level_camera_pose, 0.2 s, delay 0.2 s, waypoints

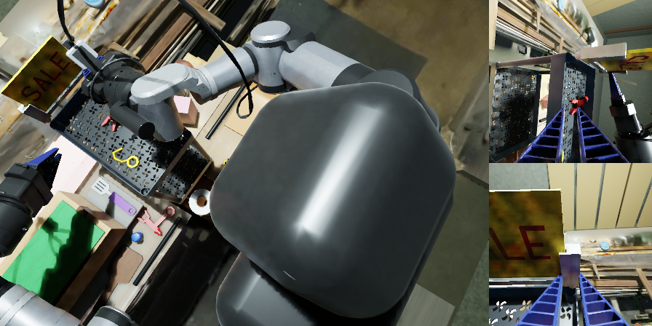R -374 626 359, -77 32 55, 58 -1 82, 24. L -434 642 142, 9 49 87, 16 -87 47, 19. Camera 950, 0 98 18, 100 0 0
R407657340423532555558499582024 L392660286509549587516413547019

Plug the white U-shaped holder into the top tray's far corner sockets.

R407658339422532555557498582000 L392661286509549587516413547020
